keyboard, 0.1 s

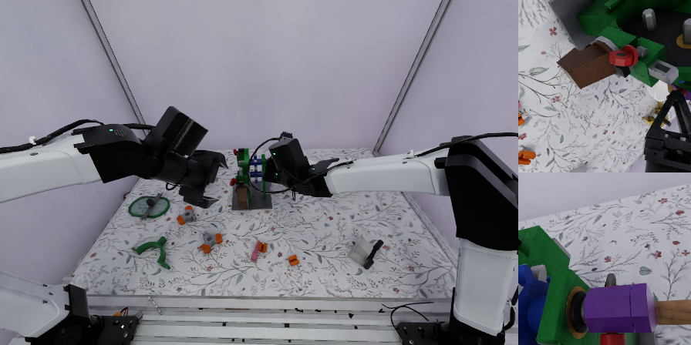R 34 425 495, -28 49 83, 93 34 11, 25. L -110 353 355, 40 77 50, 29 -62 73, 82. Camera 598, -1 67 74, 100 2 0

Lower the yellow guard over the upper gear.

R> d1 r1 s2 z4 L> x1
